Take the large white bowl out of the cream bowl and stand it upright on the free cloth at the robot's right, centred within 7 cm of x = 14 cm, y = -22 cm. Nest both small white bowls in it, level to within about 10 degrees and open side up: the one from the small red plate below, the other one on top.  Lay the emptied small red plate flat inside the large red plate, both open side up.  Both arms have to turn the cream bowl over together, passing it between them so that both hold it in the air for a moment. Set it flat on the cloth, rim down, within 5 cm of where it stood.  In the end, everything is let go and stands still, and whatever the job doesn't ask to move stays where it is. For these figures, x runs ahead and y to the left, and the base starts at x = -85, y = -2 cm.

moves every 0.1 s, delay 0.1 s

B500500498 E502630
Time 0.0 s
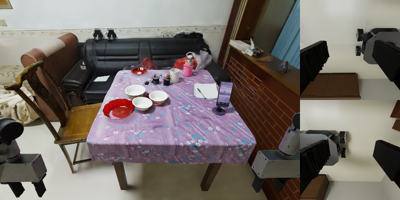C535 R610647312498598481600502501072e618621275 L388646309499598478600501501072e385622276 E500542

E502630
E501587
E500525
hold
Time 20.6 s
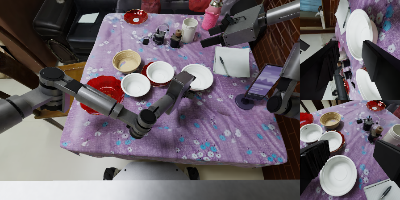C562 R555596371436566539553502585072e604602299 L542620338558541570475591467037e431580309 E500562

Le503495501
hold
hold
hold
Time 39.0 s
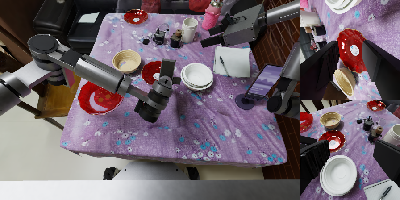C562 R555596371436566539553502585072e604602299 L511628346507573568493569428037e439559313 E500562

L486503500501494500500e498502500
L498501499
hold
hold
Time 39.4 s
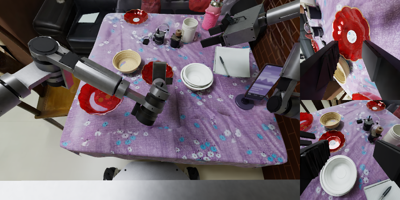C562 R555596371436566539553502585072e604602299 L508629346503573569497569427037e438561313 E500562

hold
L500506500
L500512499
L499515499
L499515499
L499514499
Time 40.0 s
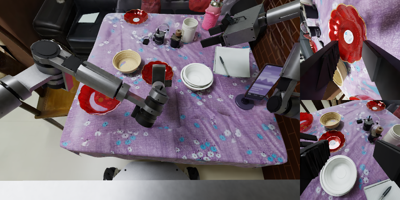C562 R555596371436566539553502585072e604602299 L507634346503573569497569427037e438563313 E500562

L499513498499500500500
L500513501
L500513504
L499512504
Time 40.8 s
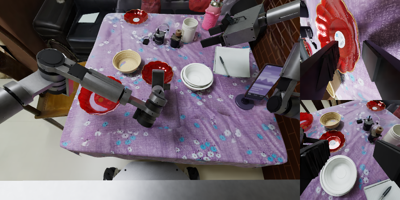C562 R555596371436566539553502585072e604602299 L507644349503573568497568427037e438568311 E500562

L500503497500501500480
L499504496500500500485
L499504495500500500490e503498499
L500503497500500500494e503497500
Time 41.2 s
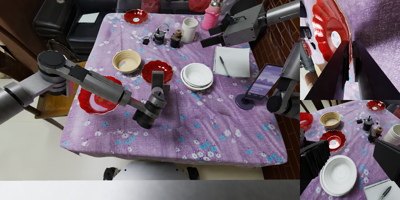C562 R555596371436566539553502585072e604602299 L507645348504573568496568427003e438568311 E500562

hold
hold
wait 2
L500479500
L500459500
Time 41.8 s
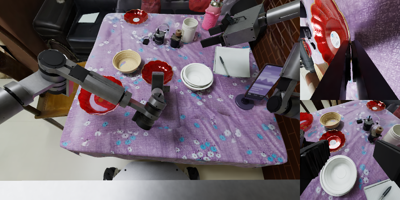C562 R555596371436566539553502585072e604602299 L507644346503574567496567426003e438565312 E500562

L502450501
L501450502
L502471501
L501491501
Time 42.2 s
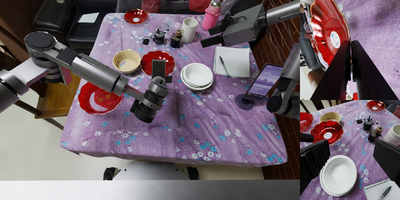C562 R555596371436566539553502585072e604602299 L508625347504573568497569427003e437558315 E500562

hold
hold
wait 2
L498500499500498500499e501501499
L490499498498491498499e500505499
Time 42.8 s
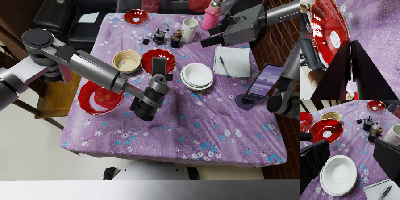C562 R555596371436566539553502585072e604602299 L507625347503573568497568427003e437557315 E500562

L479499494496481495499e498510499
L469499490495473493499e498514498
L461499485494468493499e497517497
L454499480494464495499e496520496
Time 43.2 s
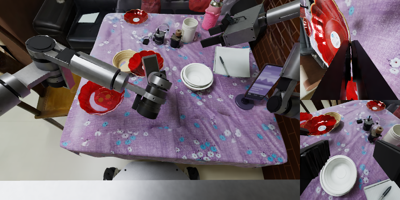C562 R555596371436566539553502585072e604602299 L494624344485578561532563429002e436562314 E500562

L450498475494462497499e496522495
L450497472494463499499e495522494
L452496471495466501499e495521494
L456495472496470503499e495520494
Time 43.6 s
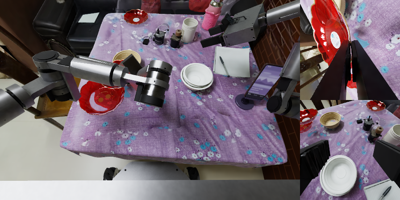C562 R555596371436566539553502585072e604602299 L472622332457582539567557453002e435571312 E500562

L464494476497475504499e496517494
L473495482497482504499e497512495
L484497489498490503499e498507497
L495499496500496501499e499503499
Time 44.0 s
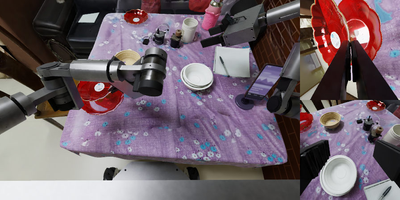C562 R555596371436566539553502585072e604602299 L459620325444580523575560472002e434576310 E500562

hold
hold
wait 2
L502506499
L504512499
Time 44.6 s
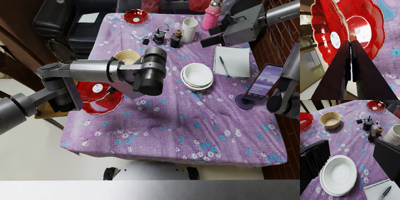C562 R555596371436566539553502585072e604602299 L460620324444580522575560472002e434576310 E500562

L504513499
L502509500e499495503
L501510500e498494505
L500512502
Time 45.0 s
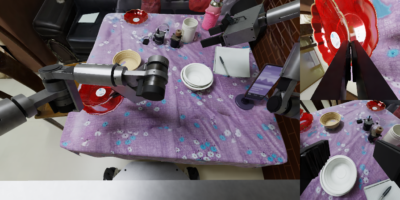C562 R555596371436566539553502585072e604602299 L461626324444580522575560472002e434577309 E500562

L499513501
L500514500
L500512500
L499512500e498498502
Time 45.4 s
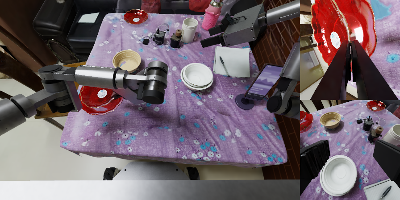C562 R555596371436566539553502585072e604602299 L461631324444580522575560472002e433577309 E500562

L499513500e498498503
L499514500
L500514500
L499512500
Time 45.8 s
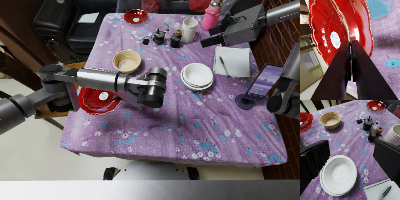C562 R555596371436566539553502585072e604602299 L461637324444580522575560472002e433578309 E500562

L499509500
L500508500
L497502501499500500517e497494505
L494497502499500500517e494492508
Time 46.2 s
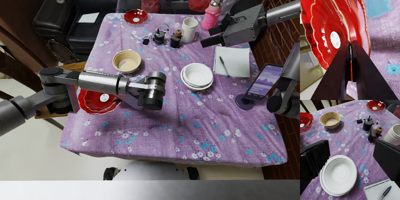C562 R555596371436566539553502585072e604602299 L461641323444580521575560471011e433578309 E500562

L502487501500500500507
L512481496
L510474497500500499518
L503469499501500500518
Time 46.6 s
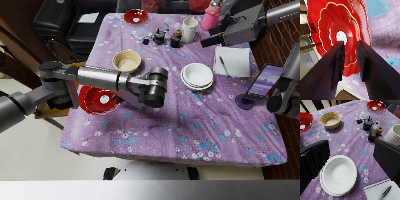C562 R555596371436566539553502585072e604602299 L463633323444580521575560471032e434574310 E500562

L501468500
L501468500e501478509
L501481501e500484507
L500494502
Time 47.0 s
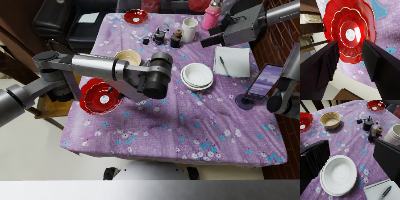C562 R555596371436566539553502585072e604602299 L463621323444580522575560472037e435568312 E500562

hold
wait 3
L502501503499502499500e498498501
L505504510499506498500e496495504
L508507519499510497500e493490507
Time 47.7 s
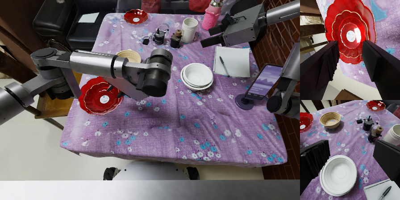C562 R555596371436566539553502585072e604602299 L463622324445581522575559469037e435567313 E500562

L511509528499515496500e491486509
L512509536499519496500e488483511
L513508542500522497500e486480512
L513506545500523498500e486479511
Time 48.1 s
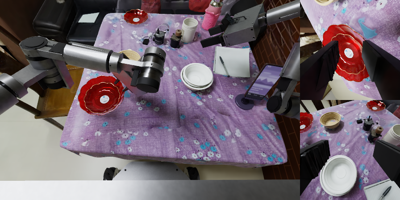C562 R555596371436566539553502585072e604602299 L470627339460585534566553446037e430560317 E500562

L511504545501524499500e485479511
L509502543501524500500e484479510
L506501539501523502500e485481508
L504499533502519502500e487484506
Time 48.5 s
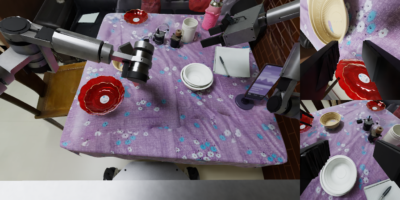C562 R555596371436566539553502585072e604602299 L474629356475585546542553426037e424552321 E500562

L502499524501514502500e490488504
L501499514501508501500e494493503
L500499506501503500500e497497501
hold
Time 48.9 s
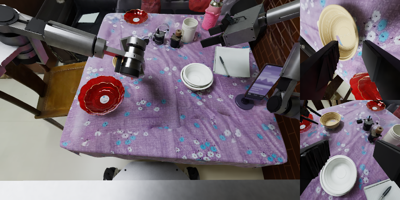C562 R555596371436566539553502585072e604602299 L475628363480584551531554422037e421548323 E500562

hold
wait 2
L501506501
L501512501
L501514501
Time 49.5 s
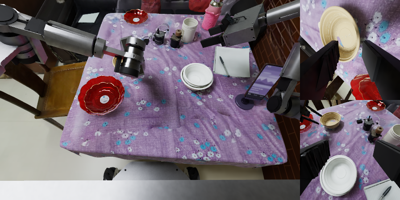C562 R555596371436566539553502585072e604602299 L475629364481584552531555422037e421549323 E500562

L501511501
L500510502
L500512503
L499513504
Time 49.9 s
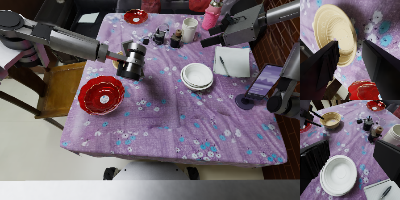C562 R555596371436566539553502585072e604602299 L476635365481584551531555422037e422552322 E500562

L498513505
L497512506
L497512507
L498508505
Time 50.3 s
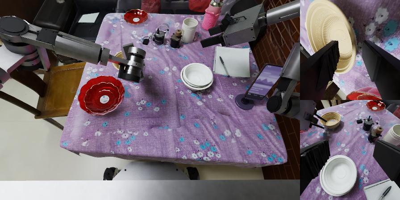C562 R555596371436566539553502585072e604602299 L475640368481584551531555422037e422554322 E500562

L499503501499500501464
L500501500499500501464
L500500500500500500489
L500500500500500500494
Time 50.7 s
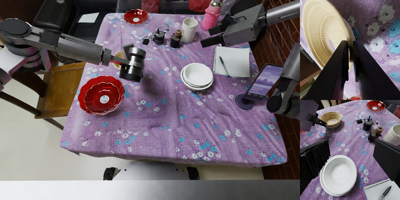C562 R555596371436566539553502585072e604602299 L475640368480584551530555422007e422554322 E500562

L500500500500500500494
L500500499500500500495
L500478499
L500455500
L502445502
L501446502
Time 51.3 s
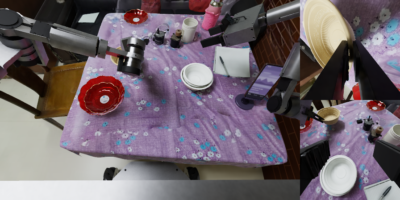C562 R555596371436566539553502585072e604602299 L474627367480584551530555422007e421547323 E500562

L502446501
L501446501
L501469500
L501491500
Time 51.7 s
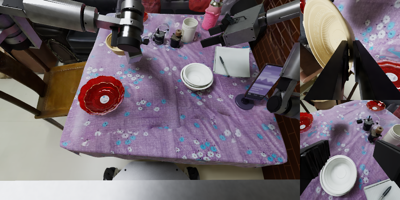C562 R555596371436566539553502585072e604602299 L474608368480584551530555422006e420538323 E500562

hold
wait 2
L505503499499498496495e499503500
L519509495495495486495e495509502
L537514491490490474495e489517503
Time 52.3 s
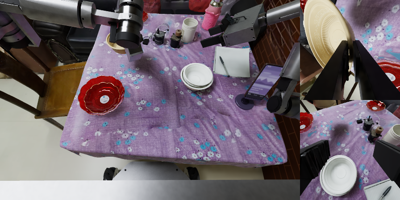C562 R555596371436566539553502585072e604602299 L479608367487587548537549421006e418539324 E500562

L550513490485483464495e485524504
L558505493480477457495e481530503
L559491502477472452495e476535502
L551477515475468451495e473537500
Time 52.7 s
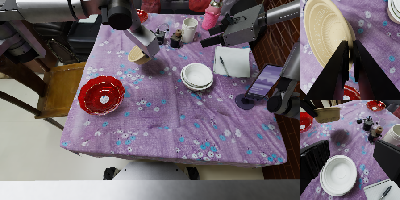C562 R555596371436566539553502585072e604602299 L500610364526592529572501431006e412548325 E500562

L536466530473466452495e473538497
L518460544473466454495e473537495
L500461553475468459495e474533493
L485468553479473466495e478527492
